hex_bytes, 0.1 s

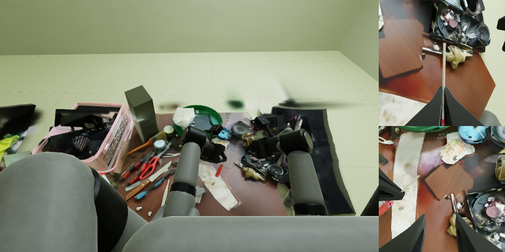R 234 585 429, -48 79 38, 83 28 48, 33. L 136 626 417, 72 68 9, 62 -58 -54, 2. Base. Camera 725, 0 72 69, 100 0 0

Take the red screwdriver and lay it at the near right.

7D98A27B47787FD75C9E37D386785480C7888C1FFF800800800
